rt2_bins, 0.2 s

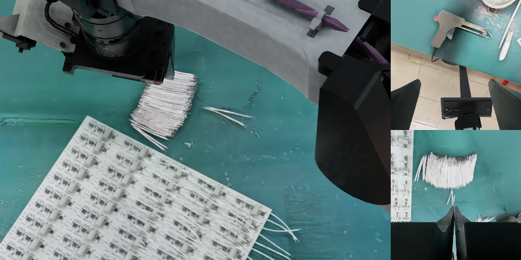R 392 -99 84, 15 -12 -98, 82 -54 19, 0. L 277 353 313, 49 0 -87, -2 -100 -1, 87. Camera 7 34 809, 39 -18 -91, -37 -93 2

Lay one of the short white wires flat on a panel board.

0 128 128 129 128 128 128 255 128 128 128 128 128 128 0
